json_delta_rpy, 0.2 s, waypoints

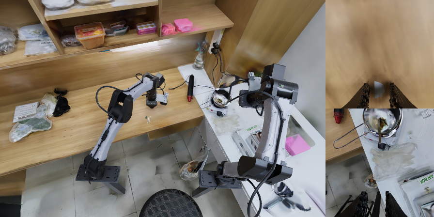R 271 -355 322, 46 1 -89, -2 -100 -3, 20. L 433 71 13, 0 1 -100, -100 -4 0, 23. Camera -176 -2 917, 55 0 -84, 4 -100 3

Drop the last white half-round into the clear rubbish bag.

{"right": {"position": {"x": -0.1, "y": -0.1, "z": -0.1}, "rotation": {"roll": -0.1, "pitch": -0.1, "yaw": 0.0}}, "left": {"position": {"x": -7.1, "y": 3.7, "z": -25.8}, "rotation": {"roll": 1.4, "pitch": 2.7, "yaw": 0.0}, "grip": 0.16}}
